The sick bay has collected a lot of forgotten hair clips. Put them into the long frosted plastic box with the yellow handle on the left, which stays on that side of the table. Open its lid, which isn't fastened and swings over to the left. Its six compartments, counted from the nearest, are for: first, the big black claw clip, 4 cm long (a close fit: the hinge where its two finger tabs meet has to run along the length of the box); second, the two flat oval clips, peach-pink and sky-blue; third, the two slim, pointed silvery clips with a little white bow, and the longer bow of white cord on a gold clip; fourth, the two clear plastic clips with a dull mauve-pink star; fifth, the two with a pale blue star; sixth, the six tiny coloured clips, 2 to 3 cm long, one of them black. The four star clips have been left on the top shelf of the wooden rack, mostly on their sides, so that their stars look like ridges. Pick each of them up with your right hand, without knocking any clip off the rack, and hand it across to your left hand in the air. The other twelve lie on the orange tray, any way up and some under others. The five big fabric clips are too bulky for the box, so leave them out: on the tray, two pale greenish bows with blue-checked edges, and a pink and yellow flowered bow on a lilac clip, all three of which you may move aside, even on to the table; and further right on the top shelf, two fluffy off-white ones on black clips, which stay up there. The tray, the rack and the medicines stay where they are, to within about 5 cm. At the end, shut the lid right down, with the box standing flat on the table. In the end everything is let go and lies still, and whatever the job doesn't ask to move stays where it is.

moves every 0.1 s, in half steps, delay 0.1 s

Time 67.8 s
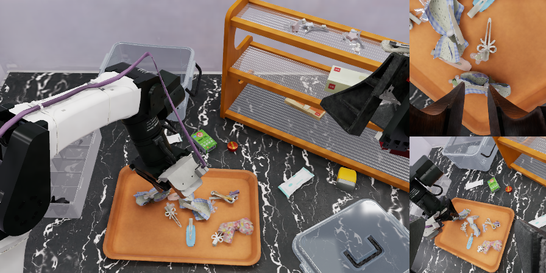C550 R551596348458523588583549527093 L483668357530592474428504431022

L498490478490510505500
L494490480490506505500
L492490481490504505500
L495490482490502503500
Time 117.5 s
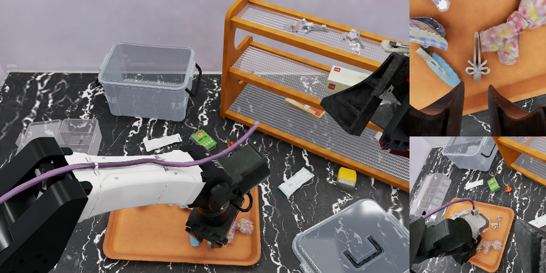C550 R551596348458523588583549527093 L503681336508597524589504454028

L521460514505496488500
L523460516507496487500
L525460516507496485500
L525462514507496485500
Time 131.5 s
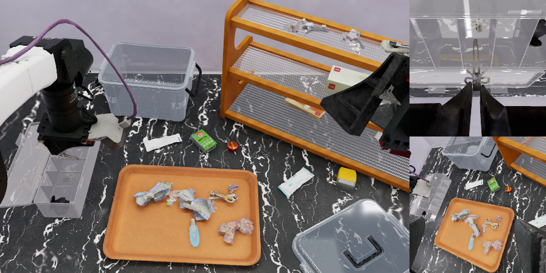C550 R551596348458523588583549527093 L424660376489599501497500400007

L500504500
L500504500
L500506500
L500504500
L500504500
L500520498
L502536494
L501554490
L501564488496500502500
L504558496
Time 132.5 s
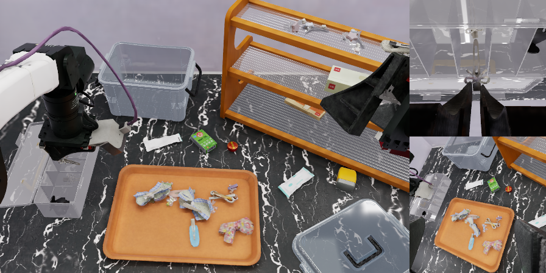C550 R551596348458523588583549527093 L424665374489599498498498400007

L504552504
L504554506
L502556504
L502554502
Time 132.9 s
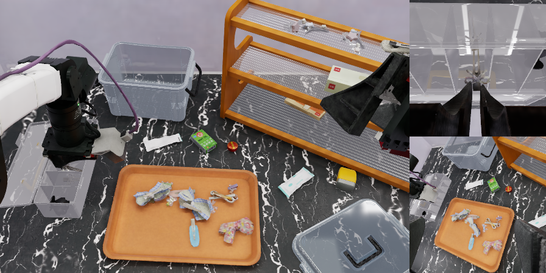C550 R551596348458523588583549527093 L424670375489599501499500400007

L502552500
L502542500
L502532498
L502526496496502502514
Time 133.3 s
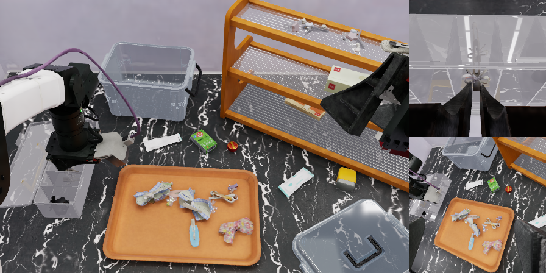C550 R551596348458523588583549527093 L424674376490599501499501400007

L501522492496502502506
L501522490494502502500
L501522490494502502500
L501518492494502502500
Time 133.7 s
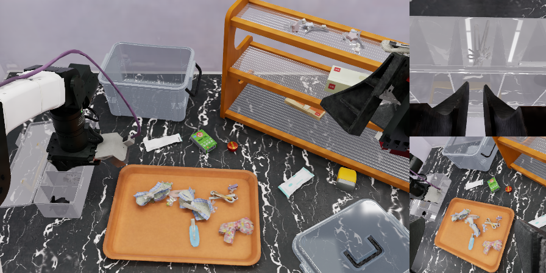C550 R551596348458523588583549527093 L424675375490599501499500400013

L502514496
L500508498
hold
L498500496
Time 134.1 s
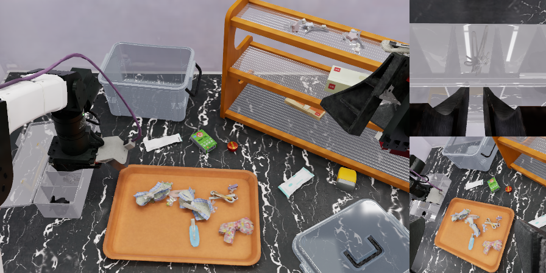C550 R551596348458523588583549527093 L424677375489599499499499400013

L498492500
L500484504
L500466506
L500450506
L501436508
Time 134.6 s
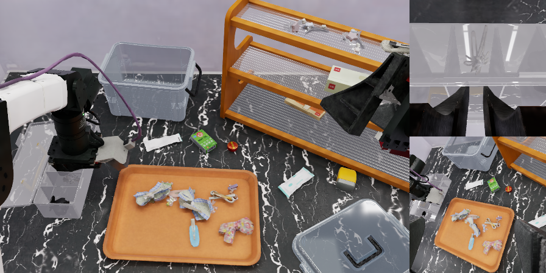C550 R551596348458523588583549527093 L424676375489599498499498400013

L500430506
L500412502
L502394498
L531404491504504494509
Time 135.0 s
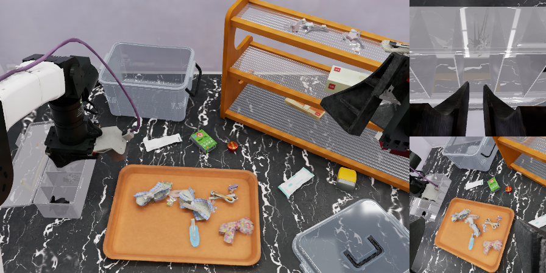C550 R551596348458523588583549527093 L424669376489599498499498400013

L559424485501506490509
L574446476501508488507
L591458481501508482500
L597468484504506478500
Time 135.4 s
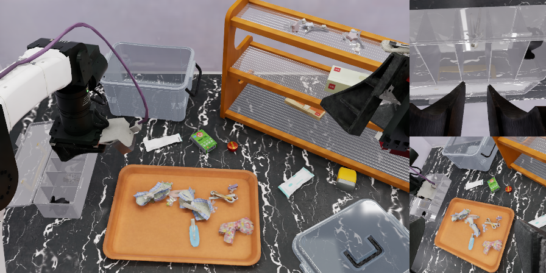C550 R551596348458523588583549527093 L431663375490599496494495400021

L599470488504504476500
L576472494506502479500
L580474496506502477500
L584476495504502478500
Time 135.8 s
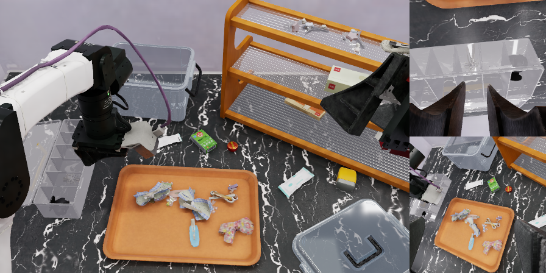C550 R551596348458523588583549527093 L445663372496600494489494401021

L598478496504504476500
L580478502506502477500
L586484497502504478500
L588490497500502478500
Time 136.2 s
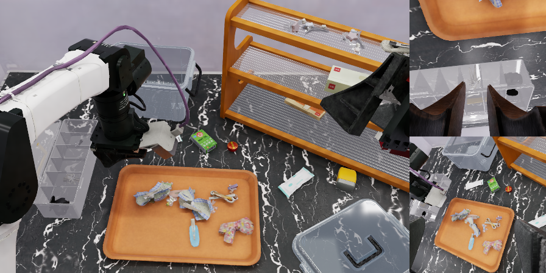C550 R551596348458523588583549527093 L455662370502600495486495401021

L600492498500504476500
L582492499500502478500
L588492495500504478500
L592492497500504476500
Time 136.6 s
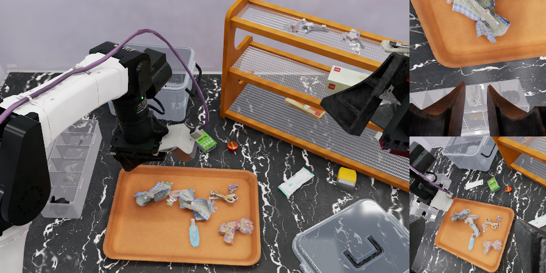C550 R551596348458523588583549527093 L466663368508599493482494402021

L604494500502504474500
L585492503502502476500
L592496499500504476500
L594496500500504474500
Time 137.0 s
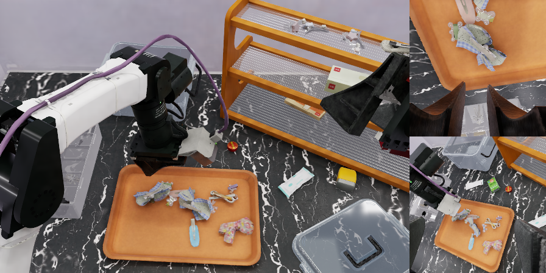C550 R551596348458523588583549527093 L477665366514599491479494402021

L608496501502506472500
L586496501502504476500
L594496496500506474500
L598494498500504474500
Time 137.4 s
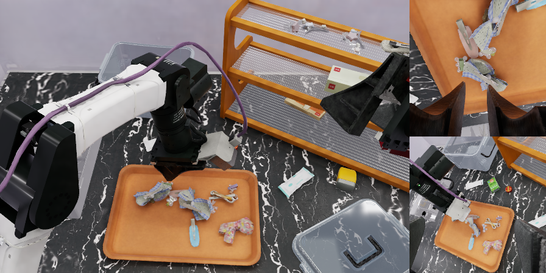C550 R551596348458523588583549527093 L486667365519598490476495403021

L606496501500504472500
L589494503500504476500
L582494497500504476500
L574488498500504478500
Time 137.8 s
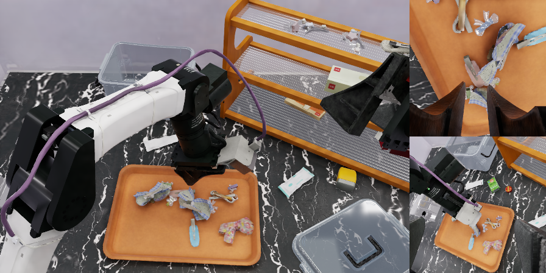C550 R551596348458523588583549527093 L497669364525596488473495404021

L570486502500502478500
L567486505502502478500
L560486501500502480500
L554484502500502480500
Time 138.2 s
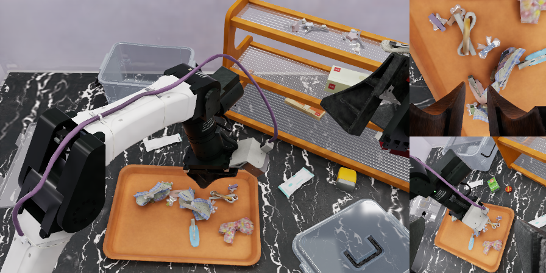C550 R551596348458523588583549527093 L504671363529595487471496404021

L550484504501502482500
L548484504501502482500
L548484504501502482500
L548482502501502482500
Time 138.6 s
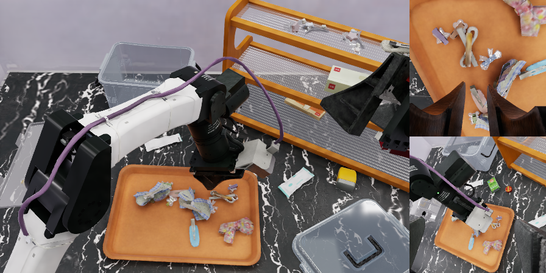C550 R551596348458523588583549527093 L507672363530594487471496404021

L542480503501502484500
L536478503501502484500
L533478505501502486500
L529478506501502486500
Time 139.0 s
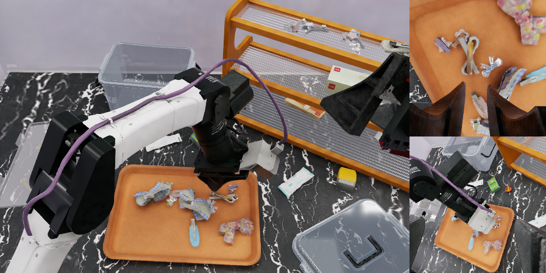C550 R551596348458523588583549527093 L509672363531594486470496405021

L529478506501502486500
L526480502501502486500
L522482502501500488500
L516488501501500492500
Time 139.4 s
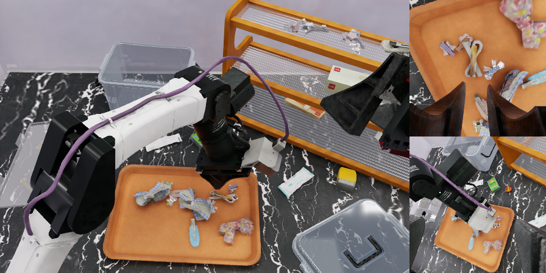C550 R551596348458523588583549527093 L511671363534593486470497405021

L512490501
L508490501
L504492502
L500494502
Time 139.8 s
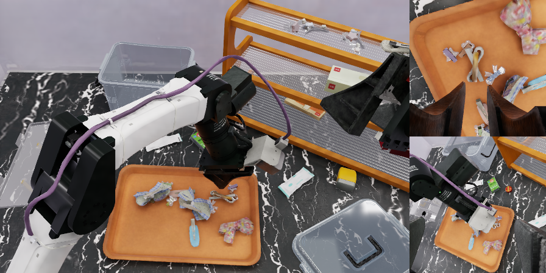C550 R551596348458523588583549527093 L513670363537592486469498405021

L498496502
L496496502
L496496502
L496496502
L496496502
L498496502
L498496500
L498496500
L498496500
L496514504502498500500
L494534504502494500500
L492548505502494500500
L492552503500494500500
